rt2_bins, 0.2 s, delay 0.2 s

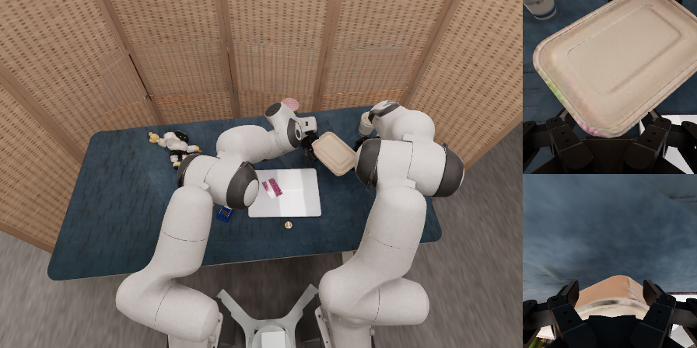R 572 -382 76, 7 55 -83, -100 8 -3, 74. L 629 -234 72, -1 -57 -82, -100 5 -2, 74. Camera -104 18 1143, 51 -1 -86, -4 -100 -1

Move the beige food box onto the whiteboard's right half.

0 127 128 127 129 128 128 33 127 128 127 128 128 129 33
